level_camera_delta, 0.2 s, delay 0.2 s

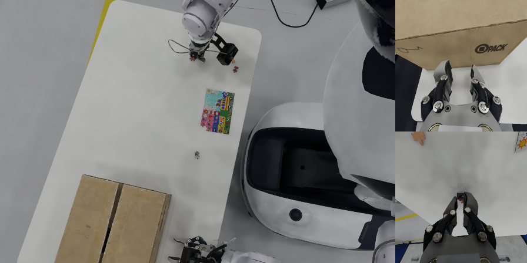R 7 940 502, 1 100 2, -52 2 -85, 12. L -63 855 -128, -90 38 20, 26 11 96, 41. Camera 968, 0 97 23, 100 0 0

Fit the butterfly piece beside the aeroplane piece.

R500498497500507500497 L500500500500500500501
